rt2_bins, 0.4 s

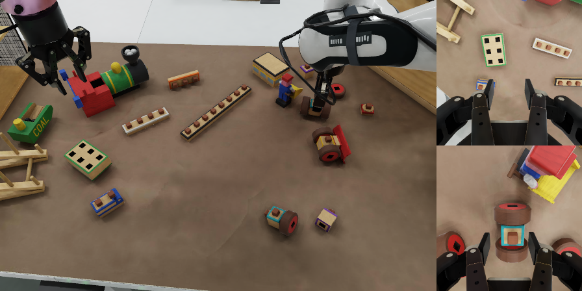R 655 -181 55, 1 0 -100, 98 -20 1, 53. L 480 356 251, 0 0 -100, 80 -60 0, 45. Camera -7 -2 703, 61 9 -79, 9 -100 -4

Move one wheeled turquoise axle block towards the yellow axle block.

0 128 128 121 128 128 128 99 128 128 128 128 128 128 124
